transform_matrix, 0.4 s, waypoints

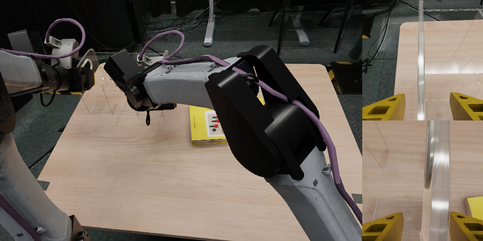R 433 152 79, 74 -1 -67, 4 -100 7, 42. L 459 382 119, 80 -2 -60, -2 -100 2, 42. Camera -70 -1 554, 65 14 -74, 12 -99 -8
right matrix: 0.667 0.044 0.744 0.433 0.079 -0.997 -0.012 0.152 0.741 0.067 -0.668 0.079; gripper: 0.042
left matrix: 0.602 -0.016 0.799 0.459 0.007 -1.000 -0.024 0.382 0.799 0.020 -0.601 0.119; gripper: 0.042

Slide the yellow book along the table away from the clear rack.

right matrix: 0.575 0.031 0.818 0.395 -0.099 -0.989 0.107 0.122 0.812 -0.142 -0.566 0.174; gripper: 0.047
left matrix: 0.602 -0.065 0.796 0.392 -0.027 -0.998 -0.061 0.346 0.798 0.015 -0.603 0.178; gripper: 0.050
